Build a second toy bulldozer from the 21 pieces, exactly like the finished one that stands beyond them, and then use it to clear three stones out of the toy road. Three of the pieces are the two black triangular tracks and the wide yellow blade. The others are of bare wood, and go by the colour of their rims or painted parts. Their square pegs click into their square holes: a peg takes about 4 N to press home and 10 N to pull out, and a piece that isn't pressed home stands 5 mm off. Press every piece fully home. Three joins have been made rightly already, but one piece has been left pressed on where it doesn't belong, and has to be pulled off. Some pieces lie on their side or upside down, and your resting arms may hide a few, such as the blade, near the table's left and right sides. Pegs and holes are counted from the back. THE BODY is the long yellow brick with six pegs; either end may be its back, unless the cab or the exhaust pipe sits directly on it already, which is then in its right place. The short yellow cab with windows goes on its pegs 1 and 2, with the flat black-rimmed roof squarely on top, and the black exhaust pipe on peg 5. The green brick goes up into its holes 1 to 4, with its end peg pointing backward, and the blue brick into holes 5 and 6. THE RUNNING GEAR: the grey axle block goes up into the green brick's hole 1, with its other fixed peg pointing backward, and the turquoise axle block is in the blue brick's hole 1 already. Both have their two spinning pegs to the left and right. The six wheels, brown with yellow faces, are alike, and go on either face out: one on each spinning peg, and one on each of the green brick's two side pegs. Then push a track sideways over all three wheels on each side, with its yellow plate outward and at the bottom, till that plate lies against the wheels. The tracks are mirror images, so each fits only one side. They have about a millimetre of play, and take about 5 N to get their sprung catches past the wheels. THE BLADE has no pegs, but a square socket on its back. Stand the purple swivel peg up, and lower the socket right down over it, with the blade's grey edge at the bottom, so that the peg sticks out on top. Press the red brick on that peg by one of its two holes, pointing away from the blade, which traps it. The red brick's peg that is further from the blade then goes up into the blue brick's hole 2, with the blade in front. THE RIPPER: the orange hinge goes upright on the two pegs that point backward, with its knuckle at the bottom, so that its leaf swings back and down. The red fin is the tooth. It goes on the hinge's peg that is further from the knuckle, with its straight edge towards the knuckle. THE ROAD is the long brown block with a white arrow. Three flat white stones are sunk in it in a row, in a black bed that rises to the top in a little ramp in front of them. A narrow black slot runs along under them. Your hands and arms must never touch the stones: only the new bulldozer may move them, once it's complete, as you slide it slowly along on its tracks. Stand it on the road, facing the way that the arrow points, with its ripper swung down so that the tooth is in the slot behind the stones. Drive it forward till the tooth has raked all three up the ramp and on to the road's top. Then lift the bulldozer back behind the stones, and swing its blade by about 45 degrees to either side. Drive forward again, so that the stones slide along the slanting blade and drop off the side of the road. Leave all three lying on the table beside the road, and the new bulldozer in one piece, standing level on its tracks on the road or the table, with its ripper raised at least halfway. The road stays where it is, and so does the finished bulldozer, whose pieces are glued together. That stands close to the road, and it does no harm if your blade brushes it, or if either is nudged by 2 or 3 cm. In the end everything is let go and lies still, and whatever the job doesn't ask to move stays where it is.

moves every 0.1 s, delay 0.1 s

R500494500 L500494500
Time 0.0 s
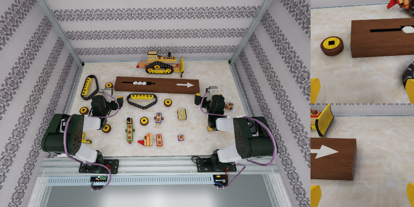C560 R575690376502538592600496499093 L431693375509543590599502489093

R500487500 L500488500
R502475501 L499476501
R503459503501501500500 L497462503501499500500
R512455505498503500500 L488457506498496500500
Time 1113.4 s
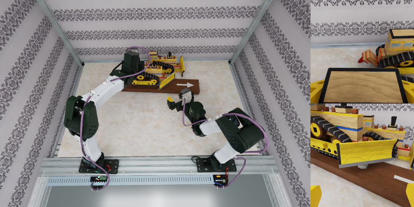C560 R528678369454511588589500546093 L463656409498548588600503501063

L467481503507506497490
L475481502507507497490
L471482502508507498490
L469483502508507498490
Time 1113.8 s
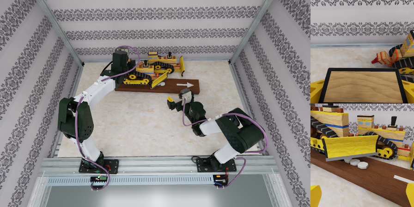C560 R528678369454511588589500546093 L451656409497548587600503503063

L476483501508508498490
L474485501507508498490
L476486501508508498490
L478487501508509498490
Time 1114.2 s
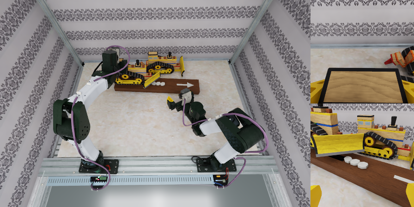C560 R528678369454511588589500546093 L440656410497549587600502503063

L488486500508508498490
L491486500508508498490
L495485500508509498490
L495485500508509498490
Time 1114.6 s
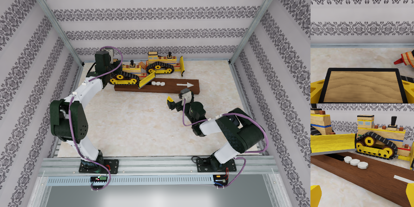C560 R528678369454511588589500546093 L434658410496549587600502503063

L493485499508508498490
L494485499508507499490
L496486499508507499490
L497485499508507499490
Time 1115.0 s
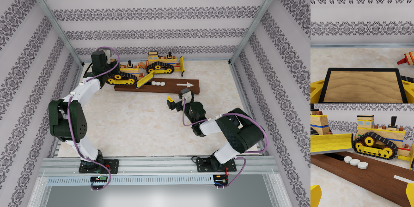C560 R528678369454511588589500546093 L431658411497549587600502502063

L497485499508508498490
L496486499508507498490
L498486499508507498490
L501485498507507499490
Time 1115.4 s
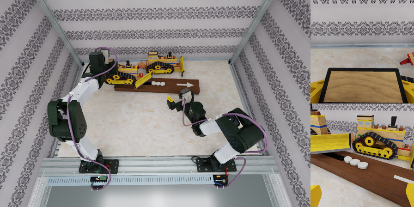C560 R528678369454511588589500546093 L428659411497548588600502502063

L505485498507508499490
L506484498507508499490
L506484498507507498490
L505484498507507498490
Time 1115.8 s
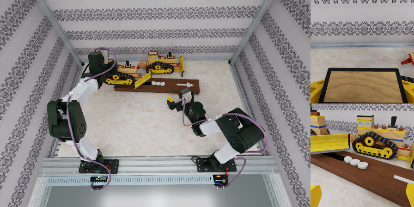C560 R528678369454511588589500546093 L428659411498548588600502502063

L505485498507507498490
L505484498507507498490
L505484498507507498490
L505484498507507498490
L505485498507507499490
L504484498507507499490
L505487498507506499490
L505489498507506498490
L505492498507506498490
L506495498507506498490
L506496499507506498490
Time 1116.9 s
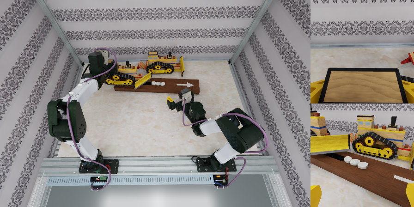C560 R528678369454511588589500546093 L428660411498548588600502501063

L506496499507506498490
L507495500507506498490
L507496500507506498490
L507498500507506498490
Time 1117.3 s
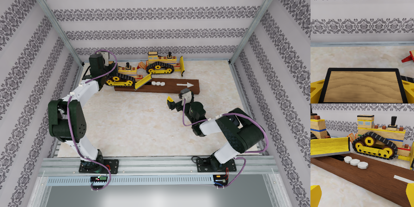C560 R528678369454511588589500546093 L428662410498548588600502501063

L507497500507506498490
L507496500506506498490
L507494501506506498490
L507493501506506498490
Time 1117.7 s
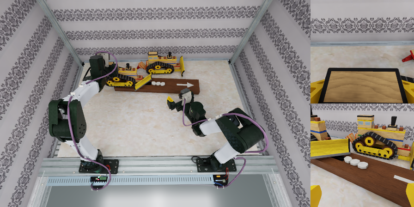C560 R528678369454511588589500546093 L428663410498547588600502501063

L507493501506506498490
L507494501506506498490
L507494501506506498490
L507494500505506498490
